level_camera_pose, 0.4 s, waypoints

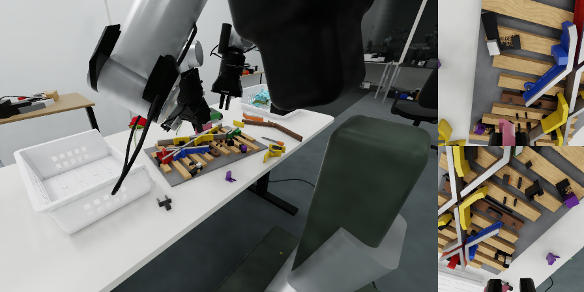R 19 250 783, -18 97 -18, 93 11 -36, 17. L -73 285 657, 16 97 19, -75 0 66, 9. Camera 447, 0 48 88, 100 0 0
R505563446482597482593511464017 L482571414516597519425500566009

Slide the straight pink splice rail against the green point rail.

R504562444481596481588508453016 L484572418516597519426500567000
